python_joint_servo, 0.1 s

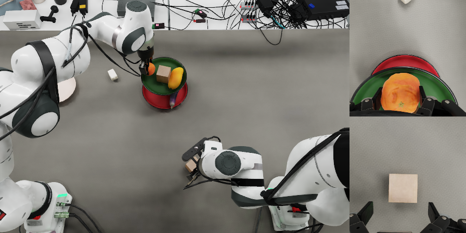R joints 49 -6 27 -161 -12 163 50, 108 -133 102, 14 11 -99, 61 -79 0, 89. L joints -37 36 1 -82 -2 119 -111, 574 92 185, 0 -1 -100, 96 -26 0, 60. Camera -55 -1 1053, 39 -3 -92, -3 -100 2
right.servo_j([0.847, -0.102, 0.468, -2.811, -0.212, 2.848, 0.877])
right.gripper.move(0.089)
left.servo_j([-0.652, 0.620, 0.021, -1.438, -0.029, 2.069, -1.931])
left.gripper.move(0.060)

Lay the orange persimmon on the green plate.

left.servo_j([-0.654, 0.632, 0.024, -1.420, -0.022, 2.051, -1.935])
left.gripper.move(0.020)
